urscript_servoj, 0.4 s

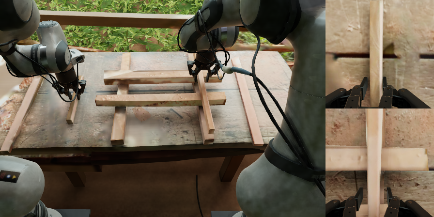R joints 8 27 1 -114 -1 141 7, 601 -211 94, 0 0 -100, 4 -100 0, 48. L joints -3 29 6 -125 -7 154 5, 554 343 20, 1 0 -100, 6 -100 0, 32. Camera -180 -37 797, 66 -1 -75, 1 -100 2
servoj([0.1330, 0.4671, 0.0239, -1.9942, -0.0195, 2.4575, 0.1175]) # right
rq_move(117) # right
servoj([-0.0511, 0.5114, 0.1080, -2.1856, -0.1263, 2.6951, 0.0914]) # left
rq_move(163) # left

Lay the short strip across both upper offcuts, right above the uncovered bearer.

servoj([0.1330, 0.4685, 0.0239, -1.9978, -0.0197, 2.4624, 0.1176]) # right
rq_move(90) # right
servoj([-0.0510, 0.5170, 0.1077, -2.1791, -0.1263, 2.6919, 0.0914]) # left
rq_move(255) # left
